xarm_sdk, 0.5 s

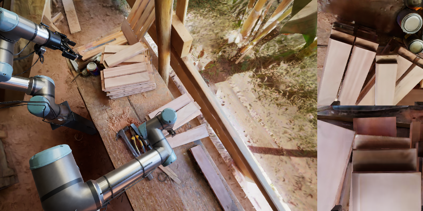R 609 -170 90, 0 0 -100, -8 100 0, 88. L 375 367 402, 46 1 -89, 0 100 0, 88. Camera 481 -303 1100, 15 27 -95, 87 -50 0
right.set_servo_cartesian([609.4, -169.9, 89.5, 180.0, 0.0, -175.5])
right.set_gripper_position(850)
left.set_servo_cartesian([375.2, 366.7, 402.3, 179.7, 27.6, -179.9])
left.set_gripper_position(850)

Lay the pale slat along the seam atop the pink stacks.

right.set_servo_cartesian([699.4, -169.4, 86.8, 179.8, -0.1, -174.2])
